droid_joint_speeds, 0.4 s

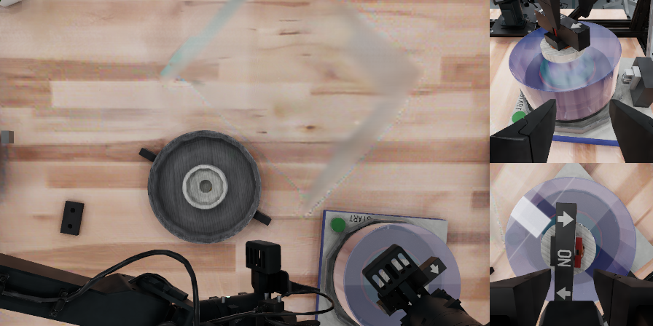R joints 35 97 86 -80 1 -5, -172 -212 175, 1 0 -100, -76 -65 0, 40. L joints -26 115 83 2 -23 -12, -184 -83 165, 1 -87 -50, -100 -1 0, 38. Camera 4 6 856, 0 0 -100, 1 -100 0

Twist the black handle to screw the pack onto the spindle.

[-0.01, 0.00, -0.13, 0.13, -0.02, -0.02, 1.00, 0.00, 0.00, 0.00, 0.00, 0.00, 0.00, 0.51]
